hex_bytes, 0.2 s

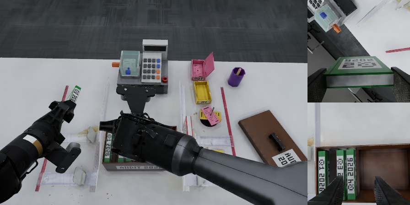R -46 507 242, -9 92 39, 99 10 -2, 35. L -229 475 262, 10 56 83, -63 68 -38, 74. Camera 692, 0 84 54, 100 0 0

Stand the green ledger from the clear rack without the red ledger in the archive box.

9E27347538FF78889EA388008008008068058005F0
